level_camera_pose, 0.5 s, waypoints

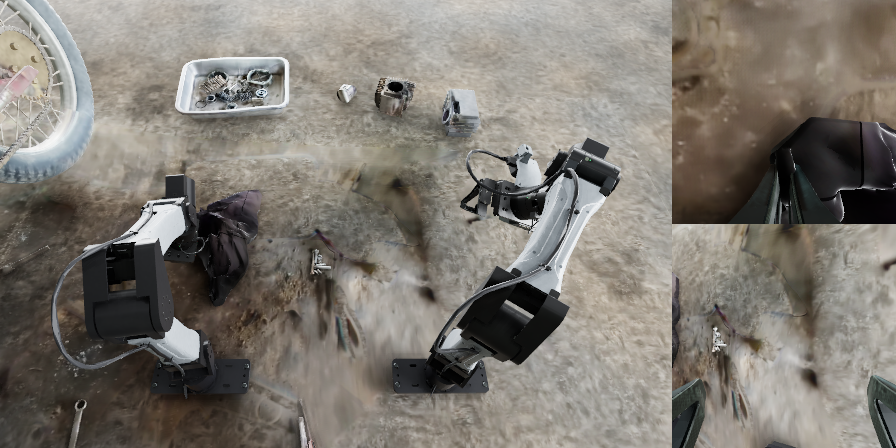R 311 653 463, -38 81 44, 91 42 1, 98. L -351 858 479, -32 93 20, 1 -21 98, 9. Camera 923, 2 84 54, 100 -2 0
R578663366462581544591542501098 L412715370468593520501479598009

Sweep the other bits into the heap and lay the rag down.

L412718368470594516506485599000
